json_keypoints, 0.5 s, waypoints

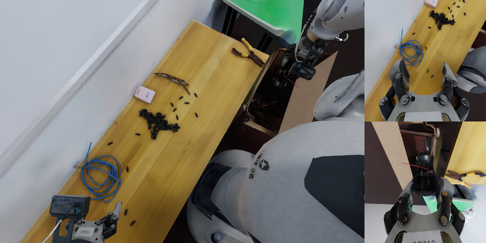R 127 -473 105, 0 5 -100, 100 5 1, 57. L 401 269 200, 36 -62 -69, -86 -51 0, 87. Camera 247 128 752, 17 -27 -95, -85 -53 0
{"right": {"points": [126.7, -478.5, 225.0, 88.7, -474.7, 104.9, 165.4, -470.7, 105.3]}, "left": {"points": [357.7, 343.6, 282.6, 355.4, 241.7, 199.8, 447.5, 296.0, 199.4]}}

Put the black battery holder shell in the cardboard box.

{"right": {"points": [95.1, -513.5, 152.9, 77.2, -515.0, 32.9, 113.5, -513.2, 32.9]}, "left": {"points": [350.7, 425.2, 289.5, 365.4, 325.6, 204.7, 447.1, 396.8, 204.5]}}
